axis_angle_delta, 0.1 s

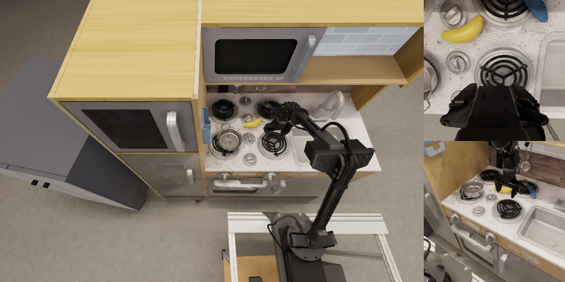R 363 8 90, 1 3 -100, -2 -100 -3, 51. Camera 6 250 767, 44 -1 -90, -3 -100 0

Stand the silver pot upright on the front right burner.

position: 0.0 1.3 0.1; rotation: -0.97 0.19 -0.15 0.1; gripper: 3.2
